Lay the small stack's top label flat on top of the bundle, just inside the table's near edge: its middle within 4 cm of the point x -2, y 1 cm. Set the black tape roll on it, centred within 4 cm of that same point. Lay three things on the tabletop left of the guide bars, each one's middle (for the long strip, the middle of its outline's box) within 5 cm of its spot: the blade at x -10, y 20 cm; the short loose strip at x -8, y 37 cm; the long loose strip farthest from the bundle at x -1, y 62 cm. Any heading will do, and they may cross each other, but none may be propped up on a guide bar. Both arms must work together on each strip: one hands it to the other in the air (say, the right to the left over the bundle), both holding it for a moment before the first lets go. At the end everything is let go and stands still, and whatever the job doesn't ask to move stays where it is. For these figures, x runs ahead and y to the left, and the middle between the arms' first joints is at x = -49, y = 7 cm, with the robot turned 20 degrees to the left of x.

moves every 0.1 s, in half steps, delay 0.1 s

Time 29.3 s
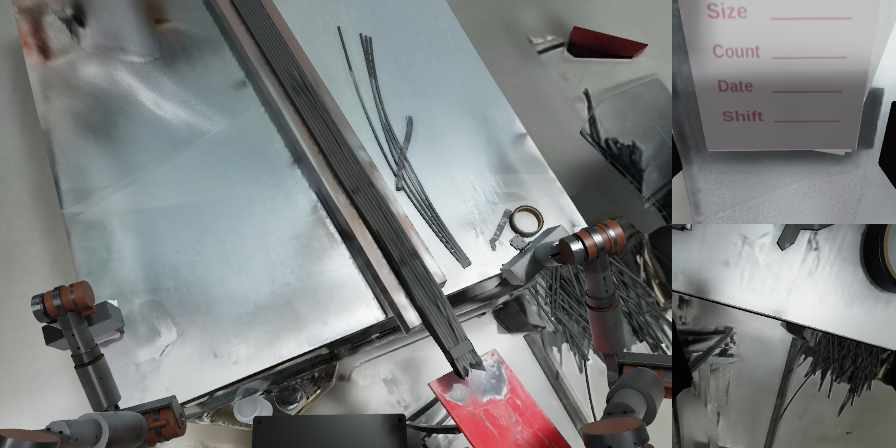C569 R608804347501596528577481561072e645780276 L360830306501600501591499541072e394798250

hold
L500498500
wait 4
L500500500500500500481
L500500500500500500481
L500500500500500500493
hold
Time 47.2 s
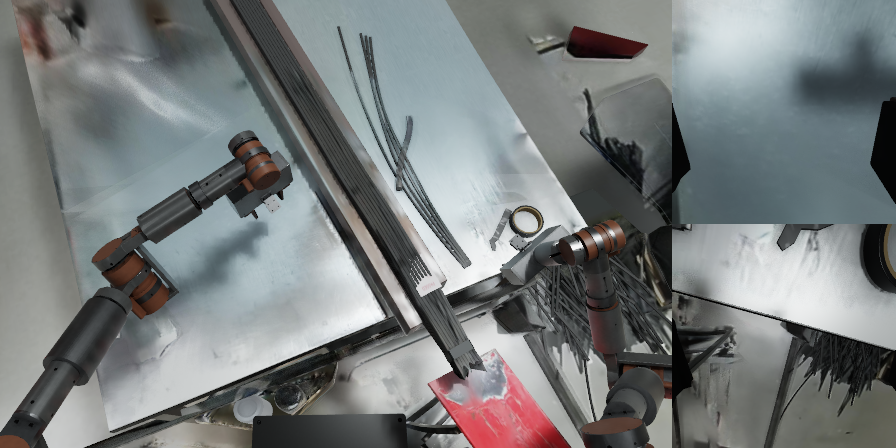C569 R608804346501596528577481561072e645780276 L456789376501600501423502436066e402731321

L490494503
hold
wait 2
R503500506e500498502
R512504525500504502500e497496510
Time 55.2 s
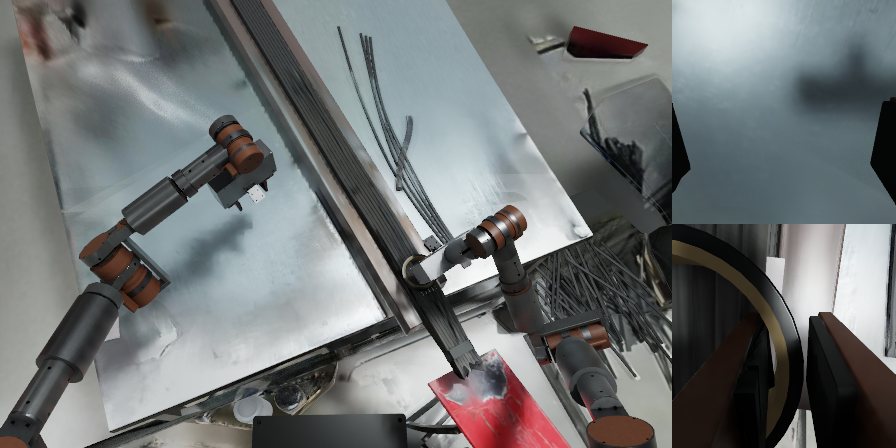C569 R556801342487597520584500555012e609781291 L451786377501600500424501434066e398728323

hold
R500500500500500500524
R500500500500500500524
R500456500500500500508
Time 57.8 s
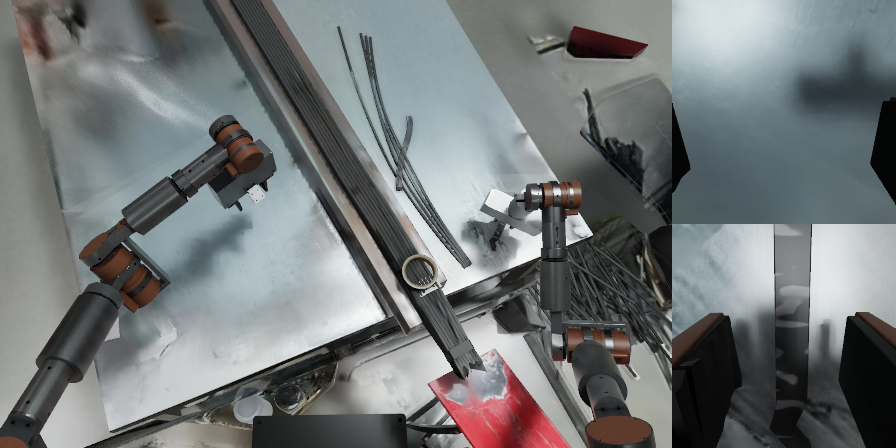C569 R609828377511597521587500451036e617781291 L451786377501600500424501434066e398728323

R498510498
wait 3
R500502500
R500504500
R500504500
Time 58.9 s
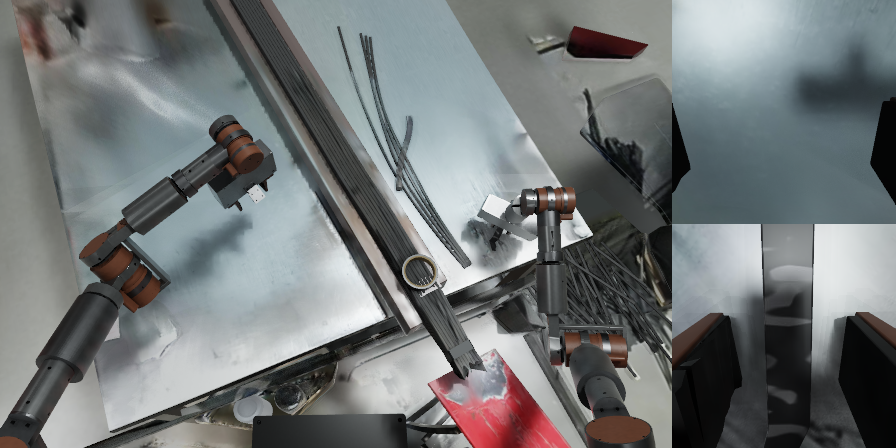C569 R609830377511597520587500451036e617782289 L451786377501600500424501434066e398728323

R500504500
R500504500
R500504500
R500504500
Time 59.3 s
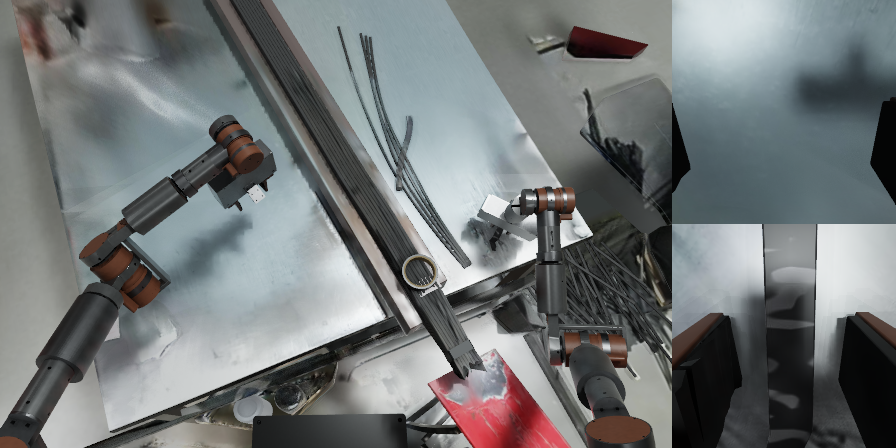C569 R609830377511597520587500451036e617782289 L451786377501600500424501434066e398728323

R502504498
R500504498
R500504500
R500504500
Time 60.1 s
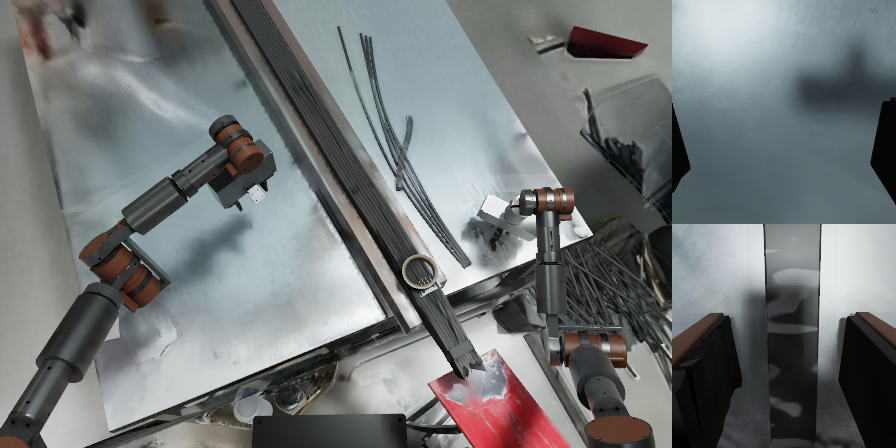C569 R609831377511597521587501451036e616782289 L451786377501600500424501434066e398728323

R500500500
R500500500
R500498498
hold
hold
R500502500
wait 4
R500500500500500500477
R500500500500500500477
R500500500500500500492
R500500500500500500494
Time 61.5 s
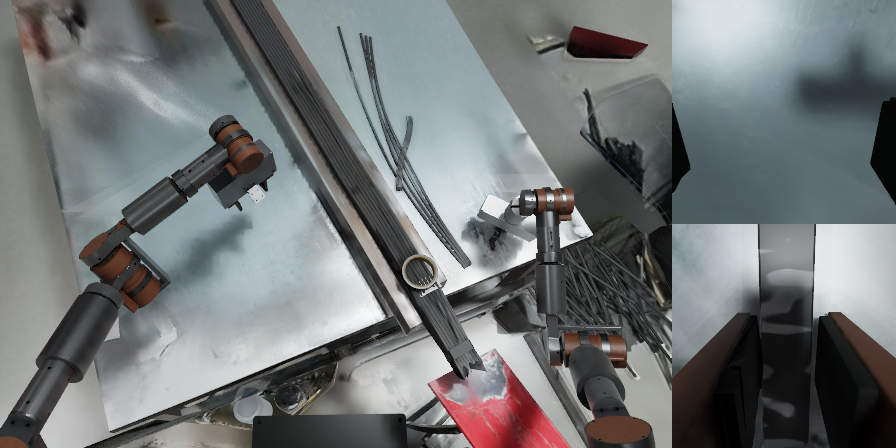C569 R609831377511597521587500451018e616782289 L451786377501600500424501434066e398728323

R500500500500500500495
R500500500500500500495
R500500500500500500505
hold
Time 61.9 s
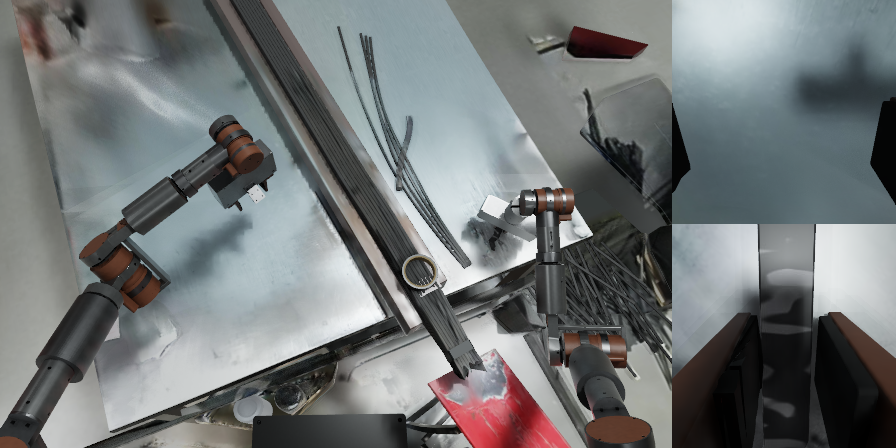C569 R609831377511597521587500451018e616782290 L451786377501600500424501434066e398728323

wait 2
R476468496500492500500
R454434494500484500500
R434434492500476500500
R418438495502472500500
R414442493502470500500
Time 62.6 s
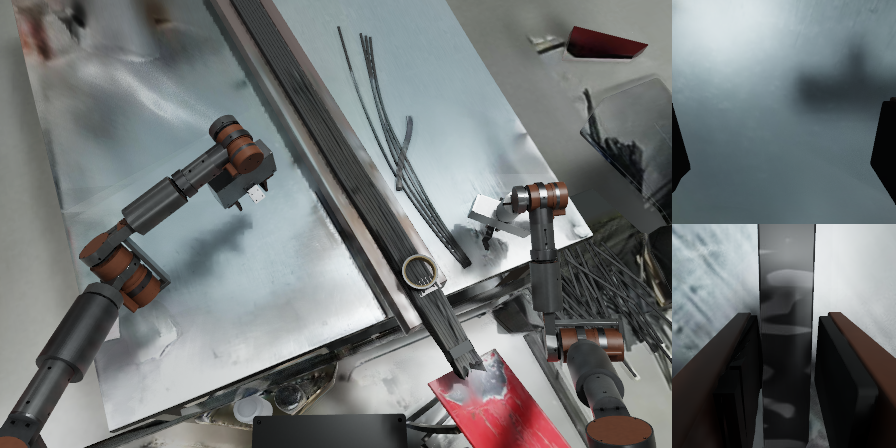C569 R596820374509597521594499465018e613780292 L451786377501600500424501434066e398728323

R414442493502470500500
R414442493500470500500
R414444493500470500500
R414442493502472502500
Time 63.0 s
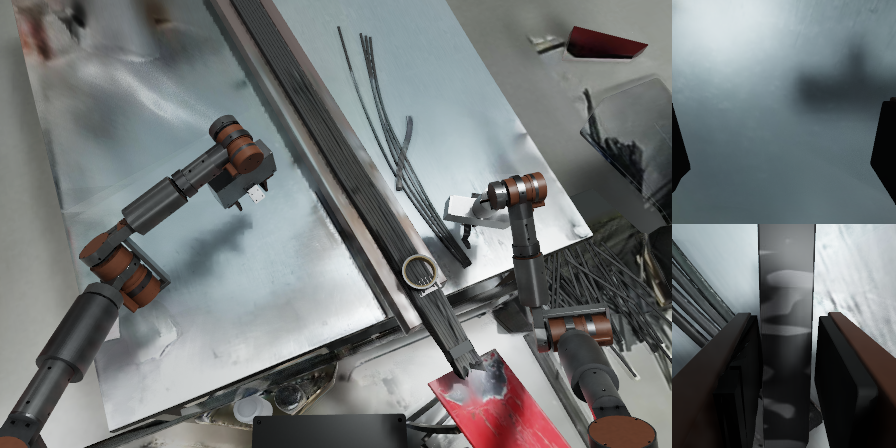C569 R578808372504597522599499488018e607776297 L451786377501600500424501434066e398728323

R414442491502472502500
R412440492502470500500
R416442493500470500500
R414442491500470500500
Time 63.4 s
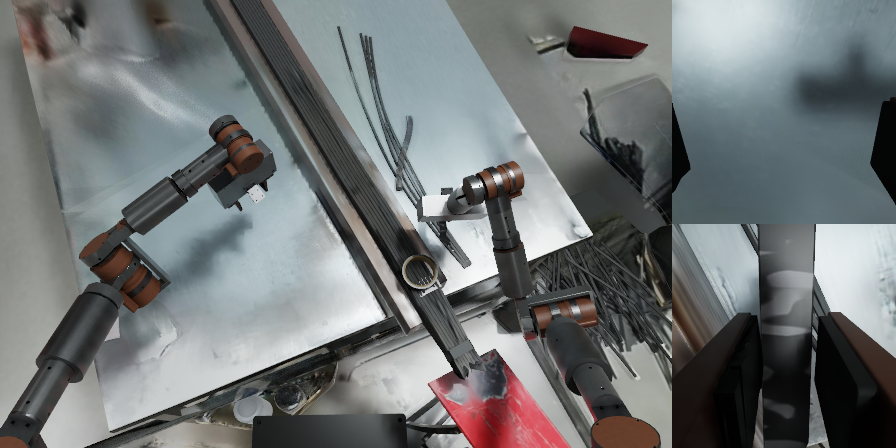C569 R562797370499597523600499507018e599771302 L451786377501600500424501434066e398728323

R414442493502470500500
R412440490502470502500
R416442491500472500500
R414442491500472500500
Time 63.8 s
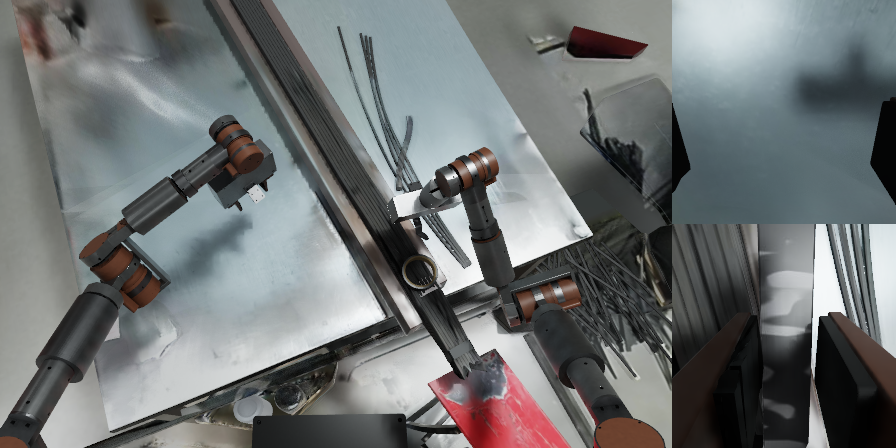C569 R541784368493597522595499532018e588762308 L451786377501600500424501434066e398728323

R411440490502470500500
R452466496502484500500
R488488499
hold
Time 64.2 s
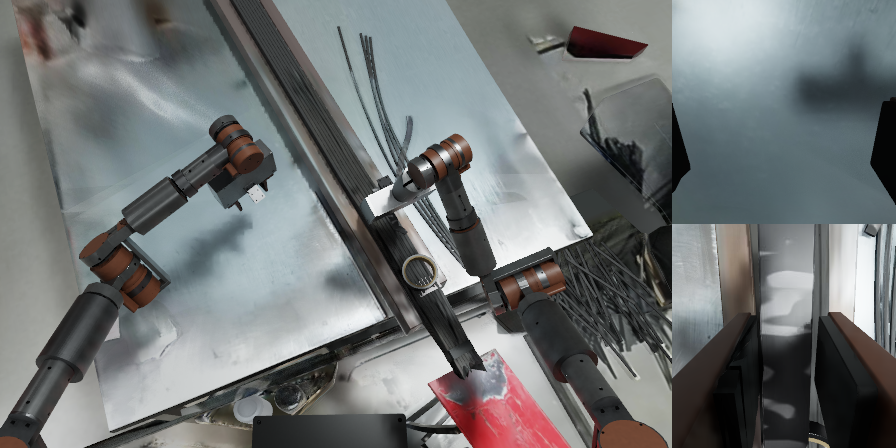C569 R529775366490597522589500545018e580755311 L451786377501600500424501434066e398728323

hold
R490516497e500506496
R461554483500496498500e495520484
R429604460500492496500e491538469
R407642434500490496500e490552457
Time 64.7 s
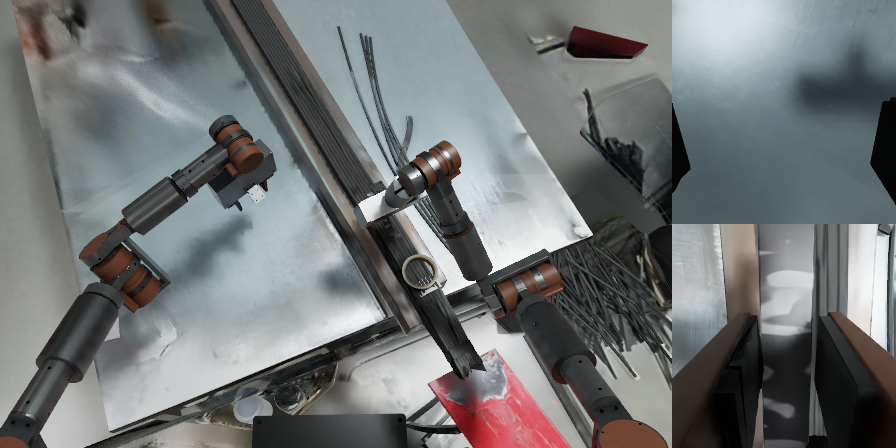C569 R522787363491597523589498546018e580759307 L451786377501600500424501434066e398728323

R401660409500490496500e490556451
R401666387498488500500e491554447
R416648380498488502500e494548451
R439620392496490502500e495538459
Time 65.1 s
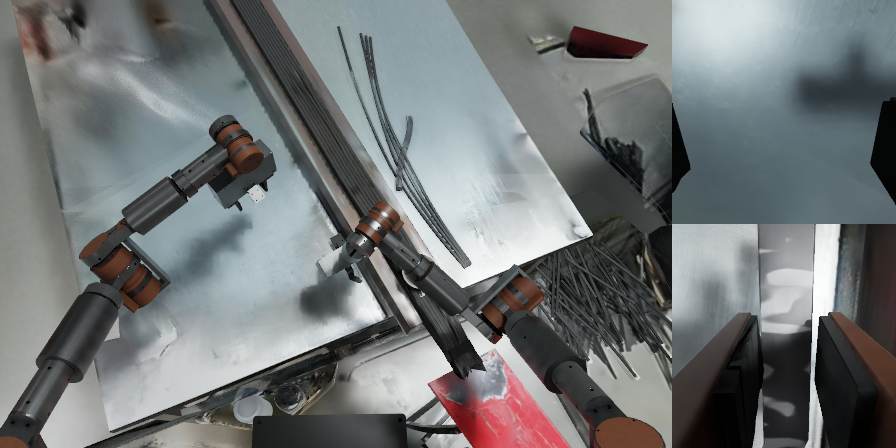C569 R503816345489597522585498552018e578768299 L451786377501600500424501434066e398728323

R464572431496492502500e496522474
R490526473e499508490
R499504494
hold
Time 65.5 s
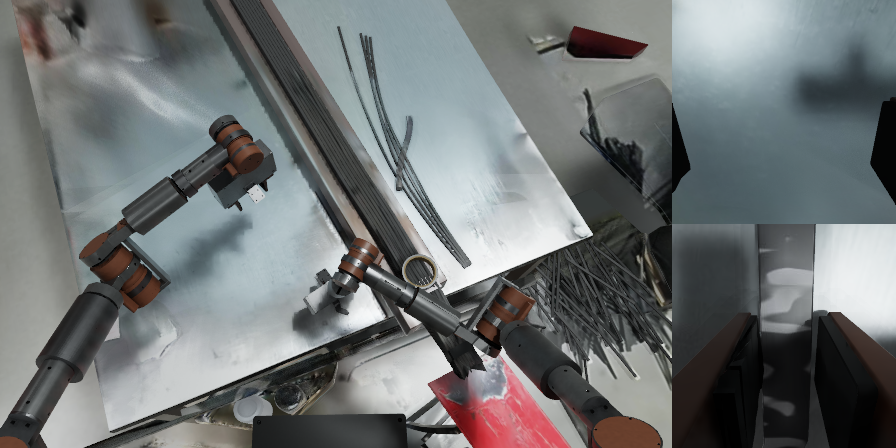C569 R496830332488597519583500556018e578773294 L451786377501600500424501434066e398728323

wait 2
R500502500
R500504500
R500504500
R500504500
R500504500
R500504500
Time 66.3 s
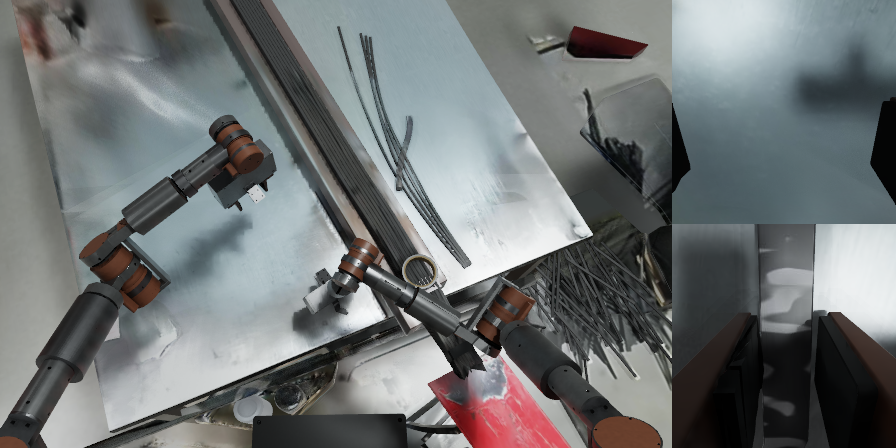C569 R496830333487597519583500556018e578773294 L451786377501600500424501434066e398728323

R500504500
R500504500
R500504500
R500504500
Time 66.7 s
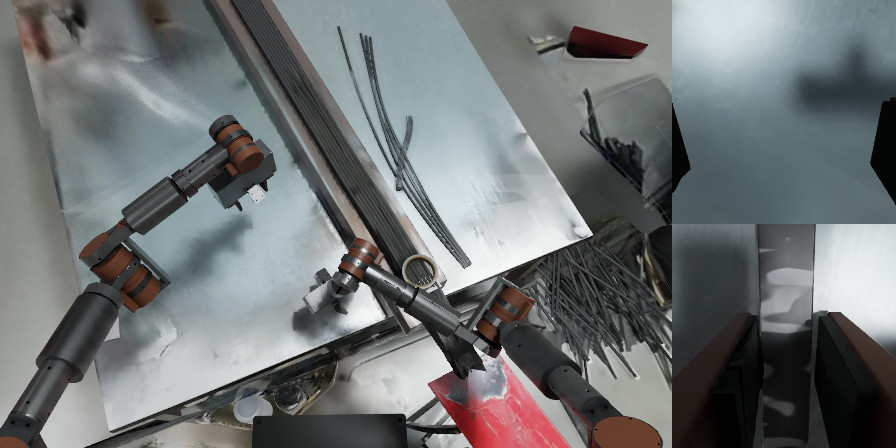C569 R496831333487597519583500556018e578773294 L451786377501600500424501434066e398728323

hold
R500504500
R500504500
R500500500
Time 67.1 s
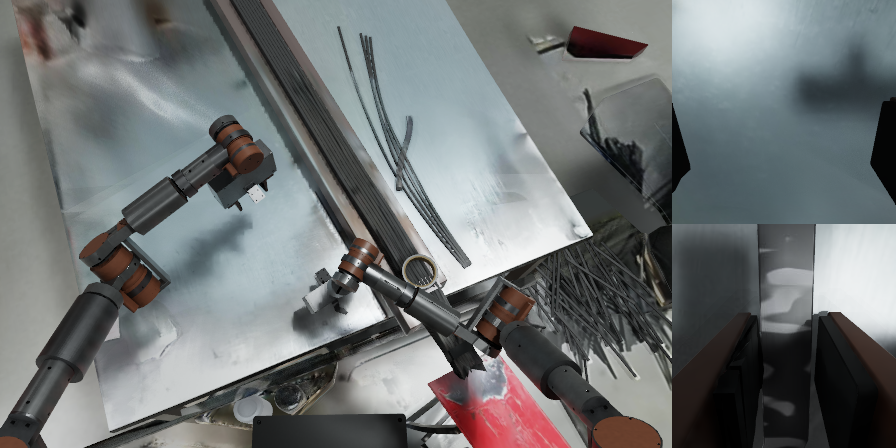C569 R496831333486597519583501555018e578774294 L451786377501600500424501434066e398728323

hold
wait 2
R500500500500500500540
R500500500500500500540
R505466516506504503523
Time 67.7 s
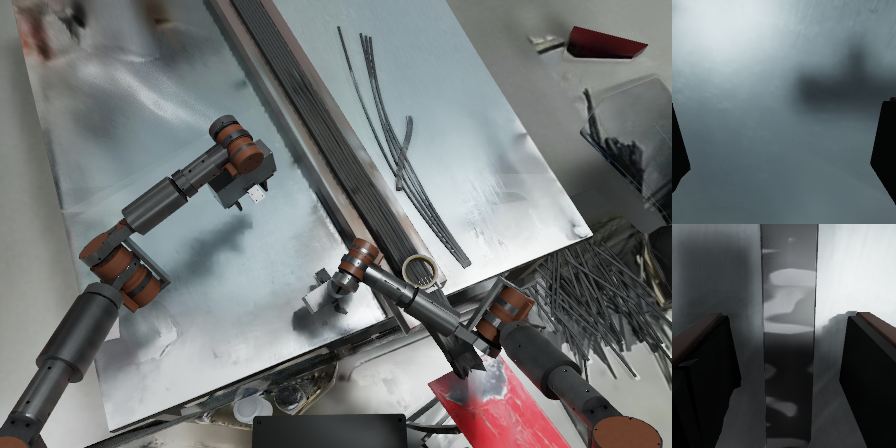C569 R495831333486597519583501555047e578773294 L451786377501600500424501434066e398728323

R507430533512508505500
R508424547517510508500
R511426559521512510500
R515428561521512510500
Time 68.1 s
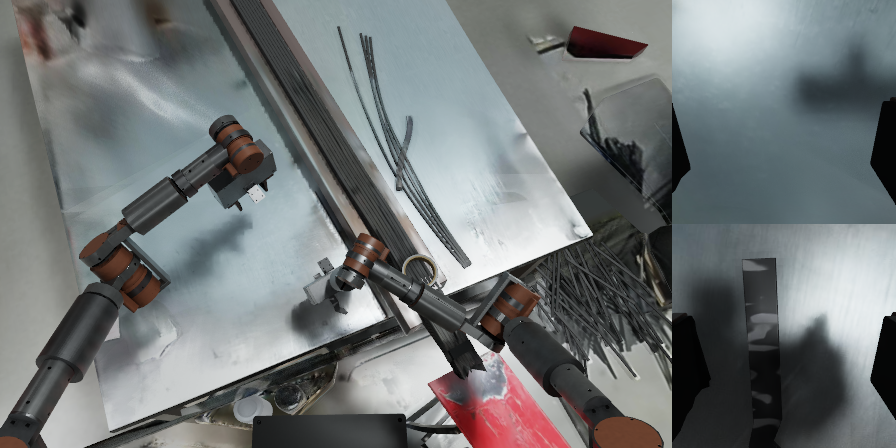C569 R497817341483594531587499550059e580771297 L451786377501600500424501434066e398728323

R513426561519512508500
R513426561519512508500
R513426561521512510500
R513430559521512510500
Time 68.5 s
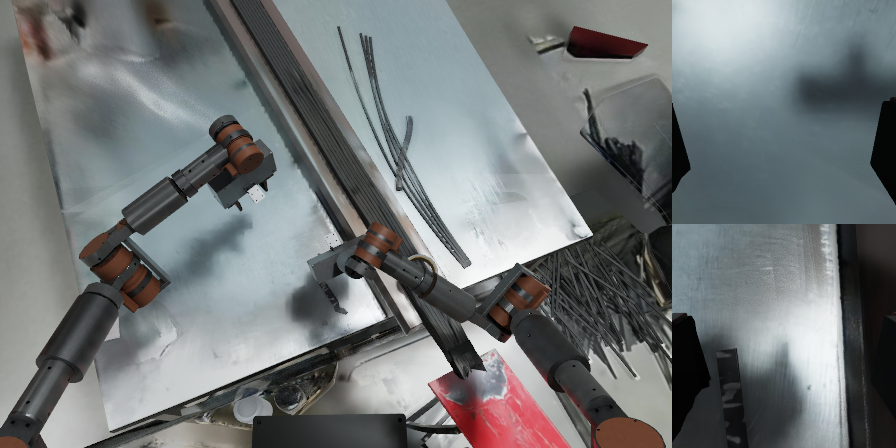C569 R500802353481587546591498541059e583767302 L451786377501600500424501434066e398728323

R513426561521514510500
R507458533512508505500
R501488510
hold
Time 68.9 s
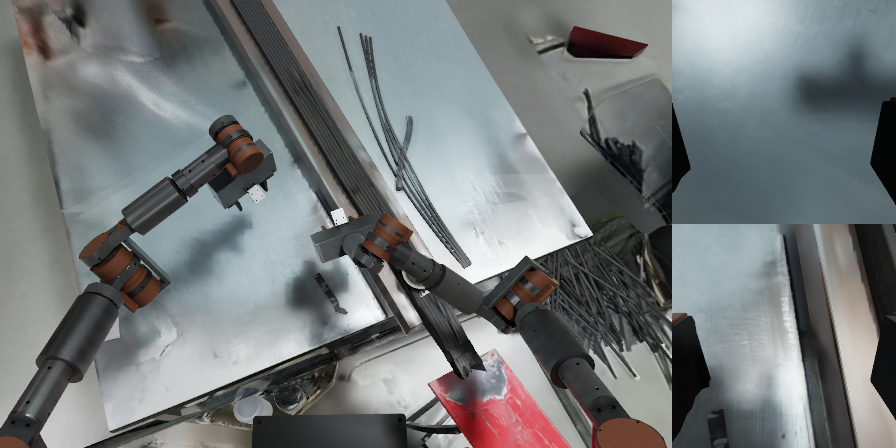C569 R501791362480581555594499535059e584765304 L451786377501600500424501434066e398728323

hold
R501500510e502500500
R506500543502500502500e506498505
R515502586503502506500e509496507
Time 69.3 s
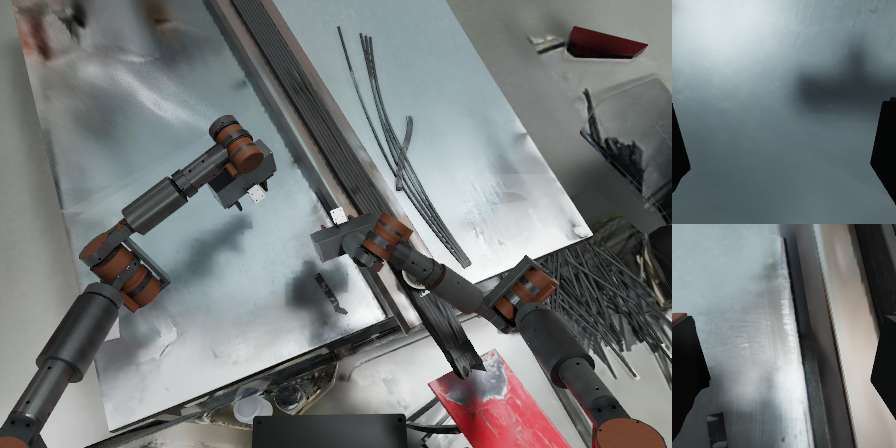C569 R501792364480581556593499536059e584765304 L451786377501600500424501434066e398728323

R528504621507504509500e511494509
R548508645509506509500e515492511
R570510661511510509500e517490514
R590512664513512507500e517488514
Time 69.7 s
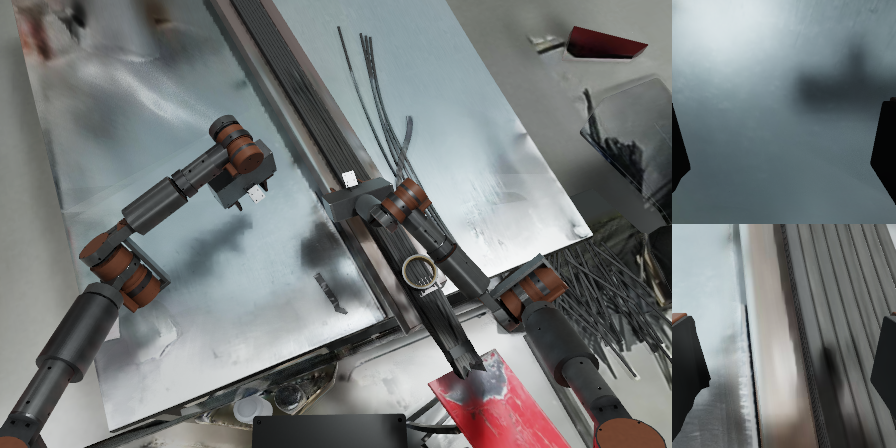C569 R510793396476575562595503532059e587763307 L451786377501600500424501434066e398728323

R607514658513512507500e519488514
R618516643514512505500e519488514
R618518621514512503500e519488512
R601518589512512501500e515490509
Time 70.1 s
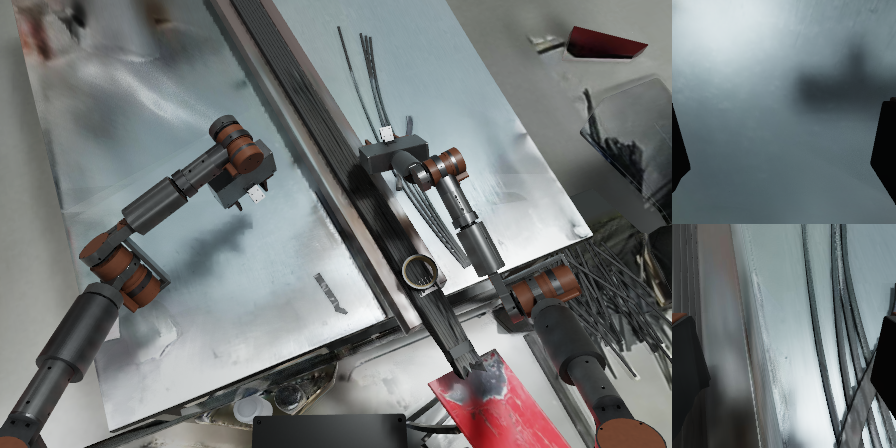C569 R531796424479567571597503526059e590761309 L451786377501600500424501434066e398728323

R583514563510510501500e511492507
R549508536504506500500e508496505
R521504514e502496502
R504500502
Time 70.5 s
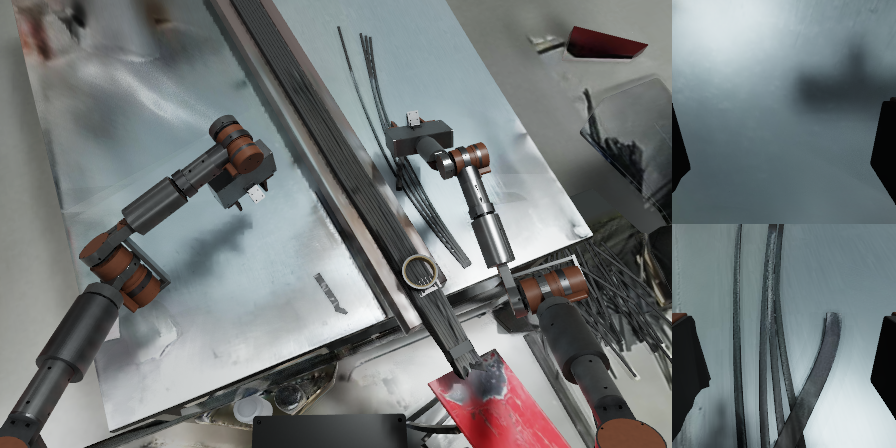C569 R545799436483563576598503520059e593760311 L451786377501600500424501434066e398728323

hold
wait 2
R502516504e498502498
R507554509502506500500e486502497
R509596509500510500500e474500496
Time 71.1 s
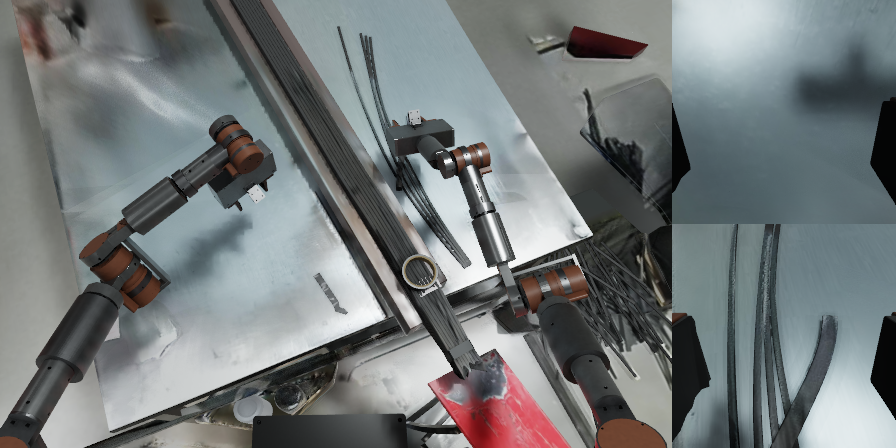C569 R547801438484561578598503518059e591759311 L451786377501600500424501434066e398728323

R504620496498510500500e464498497
R497608484498506500500e468498495
R493572483e478500496
R497530492e490498499
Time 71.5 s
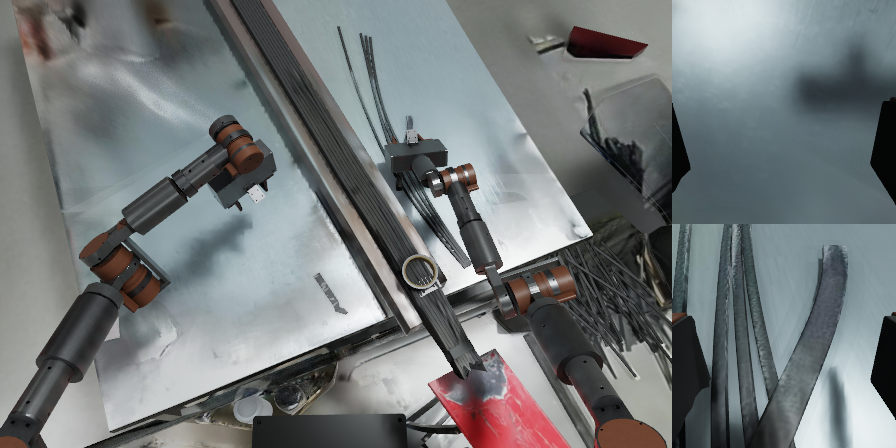C569 R548824436488563577599502513059e586759310 L451786377501600500424501434066e398728323

R498506498
hold
hold
hold
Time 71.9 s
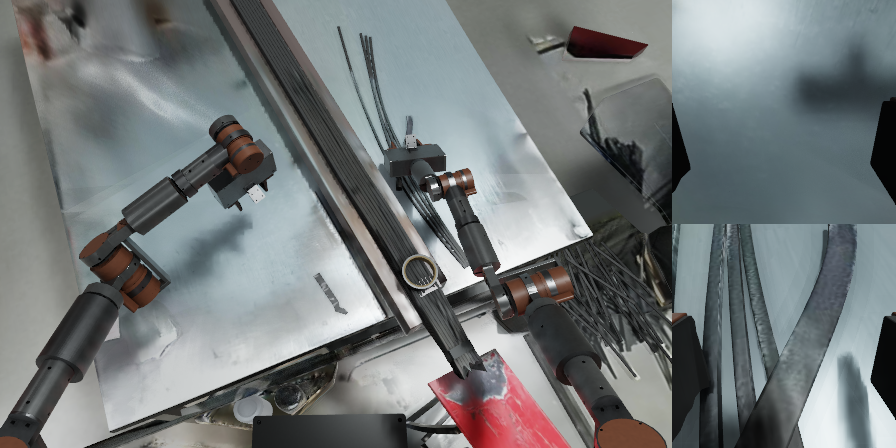C569 R547825436488563577599502513059e585759310 L451786377501600500424501434066e398728323

hold
R498502500500500500492
R498504500500502500492
R498504500
R496504500
R498504500
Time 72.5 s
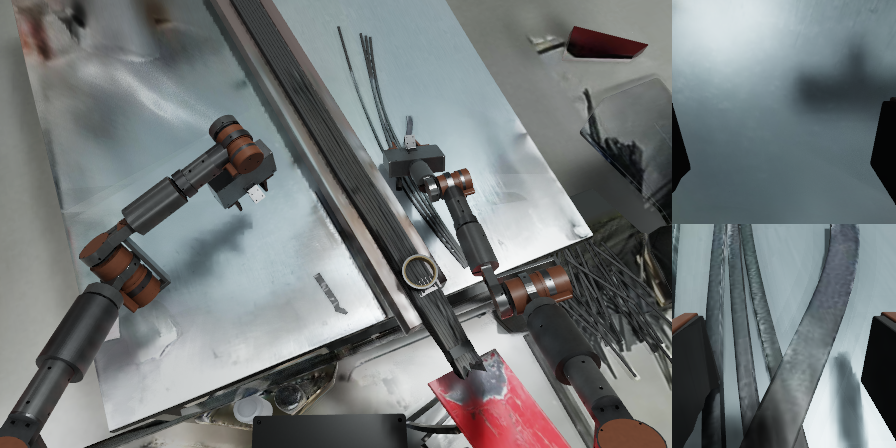C569 R547826436489563577599502513052e585759310 L451786377501600500424501434066e398728323

R498504500
R498504500
R498504500
R498504500
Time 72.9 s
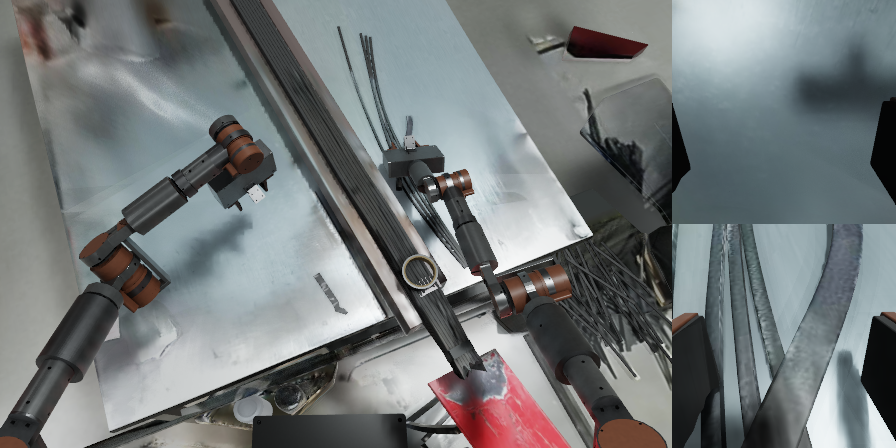C569 R547827436489563577599502513052e584758310 L451786377501600500424501434066e398728323

R500504500
R500504500
R498504500
R498504500
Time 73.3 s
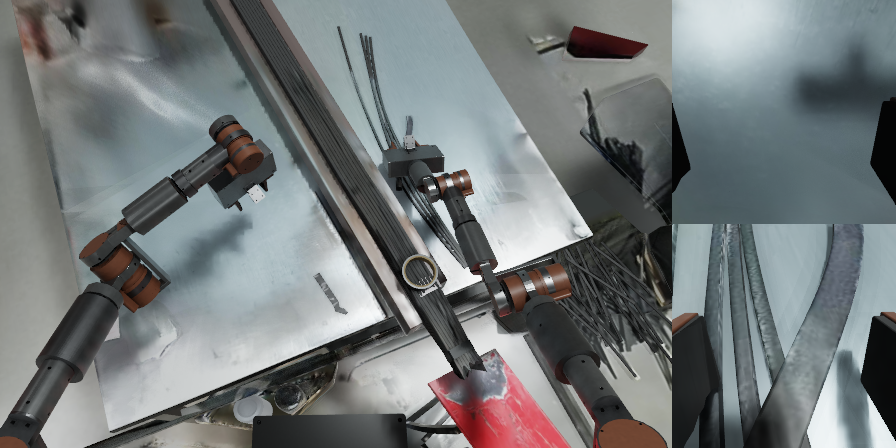C569 R547827436489562578599503513052e584757311 L451786377501600500424501434066e398728323

R500504500
hold
R498504500
R498504500
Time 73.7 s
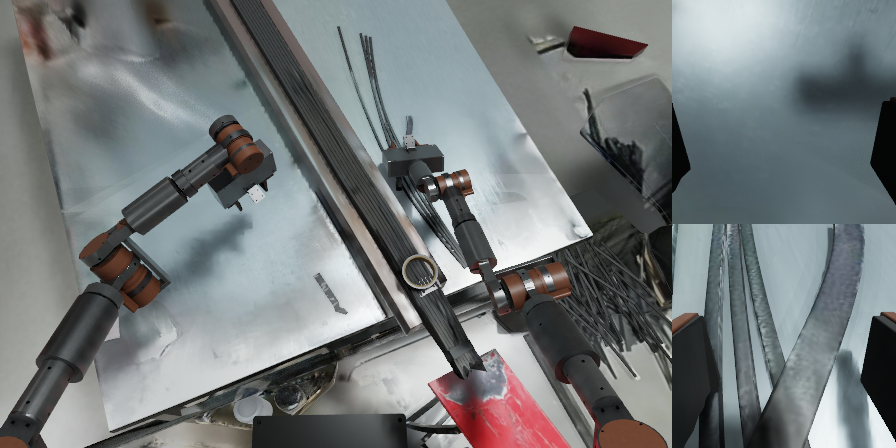C569 R547826437489562578599503513052e583756311 L451786377501600500424501434066e398728323

R500500500
hold
hold
hold
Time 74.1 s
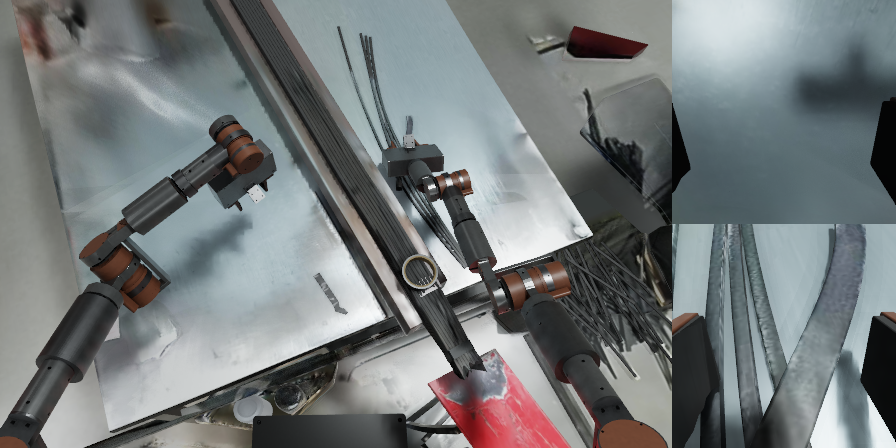C569 R546826437489562578599503513052e583756311 L451786377501600500424501434066e398728323

R500498500
R500496500
hold
hold
hold
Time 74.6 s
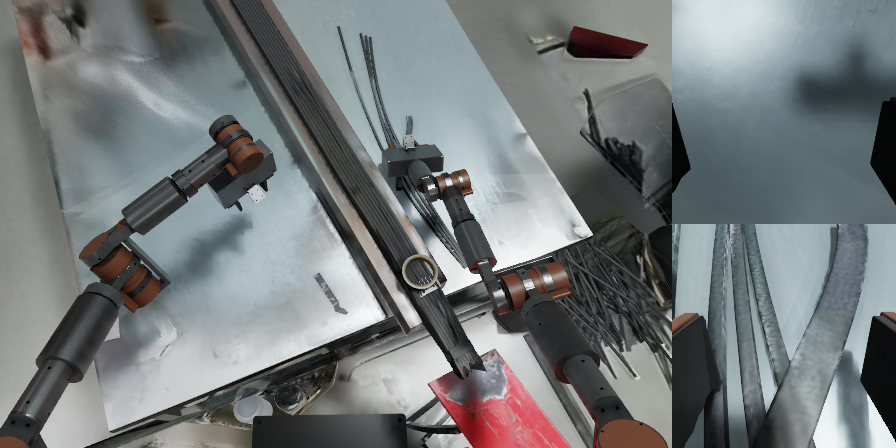C569 R546826436488562577599502513052e583756311 L451786377501600500424501434066e398728323

hold
R500498500500500500460
R500500500500500500460
R500500500500500500476
R500498500500500500491
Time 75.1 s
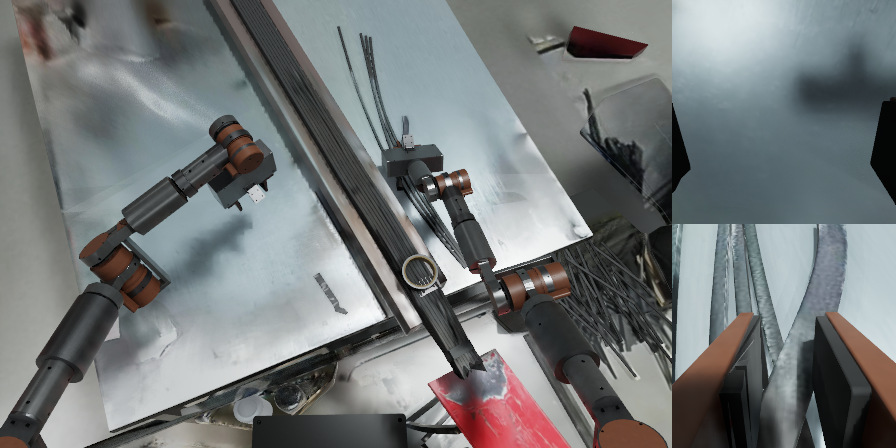C569 R546826436488562578599502513013e583756311 L451786377501600500424501434066e398728323

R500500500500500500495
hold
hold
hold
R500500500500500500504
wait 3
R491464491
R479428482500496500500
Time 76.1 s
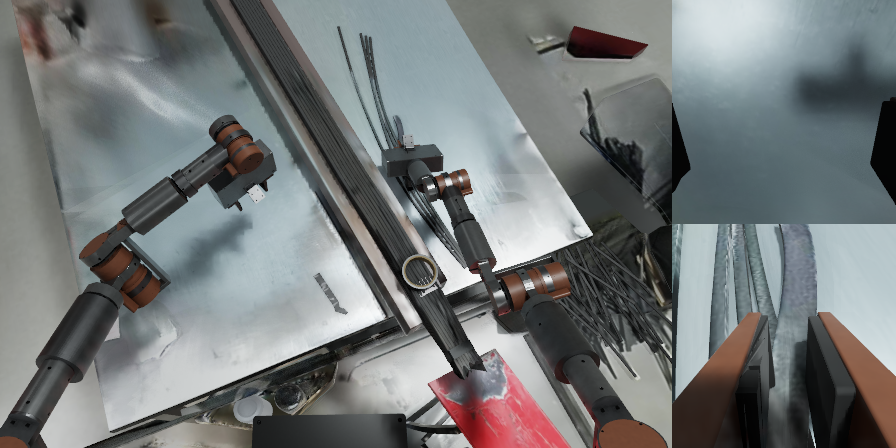C569 R545825436489563577599502513012e584757311 L451786377501600500424501434066e398728323

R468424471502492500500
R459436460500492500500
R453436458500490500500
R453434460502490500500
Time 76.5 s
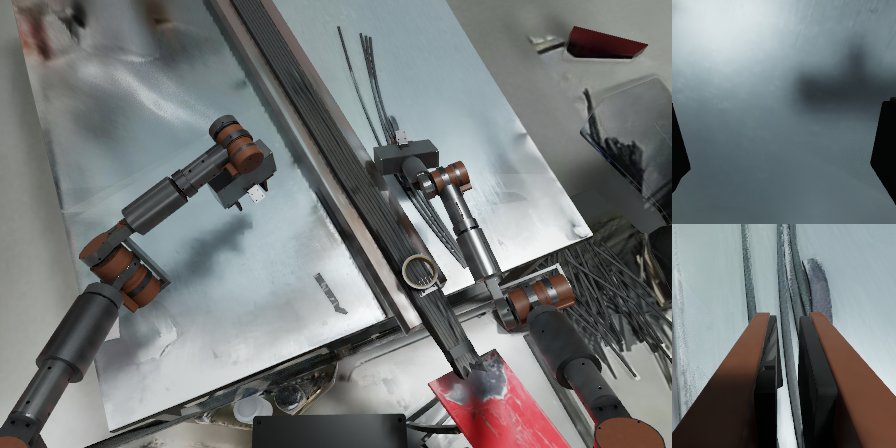C569 R538809429485563576598502518006e588765306 L451786377501600500424501434066e398728323

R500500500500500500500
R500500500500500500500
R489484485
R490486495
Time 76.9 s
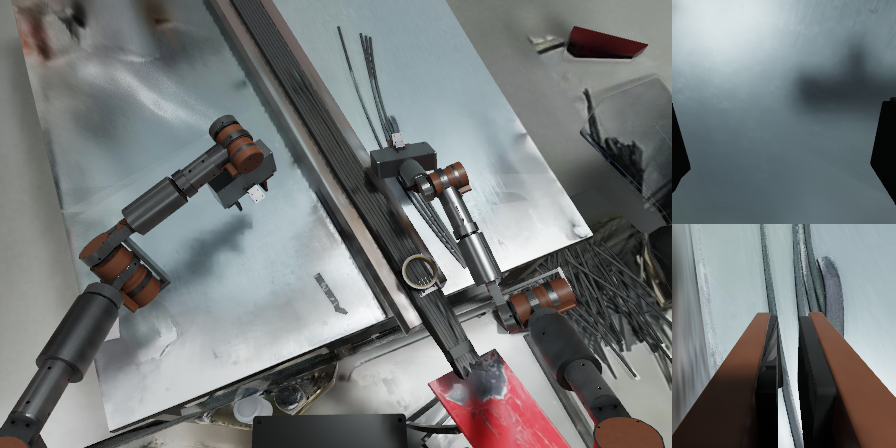C569 R534803426482562576598503521006e590767305 L451786377501600500424501434066e398728323

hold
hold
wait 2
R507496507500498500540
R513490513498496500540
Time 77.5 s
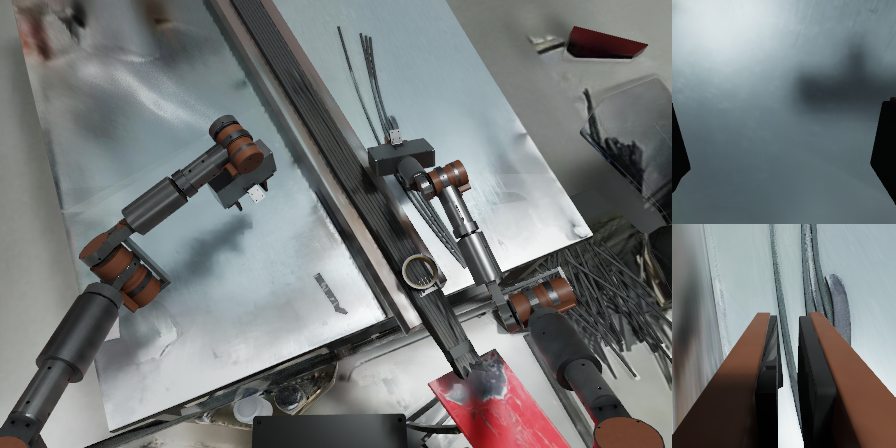C569 R534803426482562576598503521016e590766305 L451786377501600500424501434066e398728323

R515488515498496500533
R513486515500496500514
R513490513500496500500
R511492511500496500500
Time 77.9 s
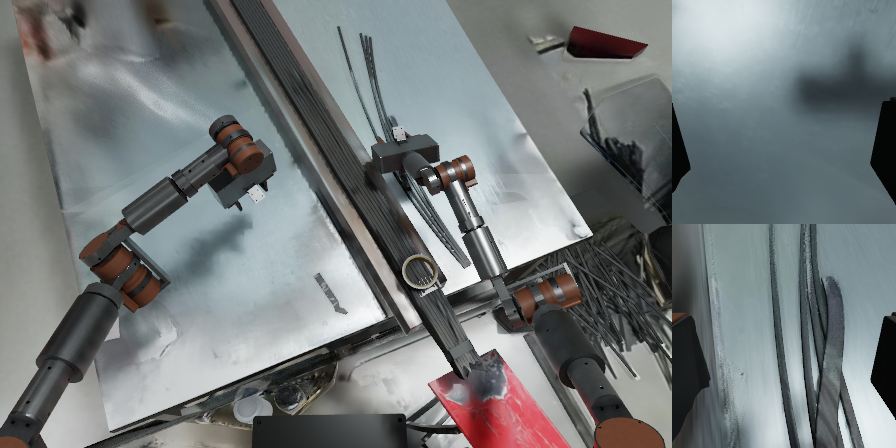C569 R537803428480564574597502525059e592765307 L451786377501600500424501434066e398728323

R509494509
R507494507498498500500
R507494507
R507492509500498500500
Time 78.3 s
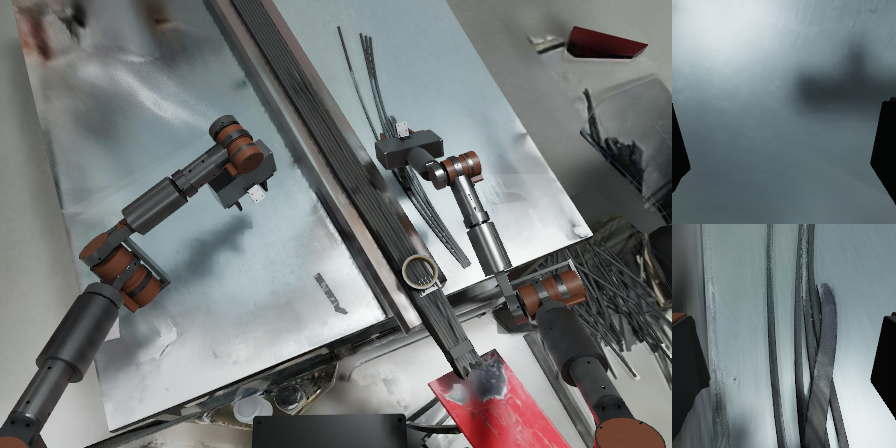C569 R538801429478564574596502527059e593763308 L451786377501600500424501434066e398728323

R507496507
R507496507500498500500
R505496506
R505494506500498500500
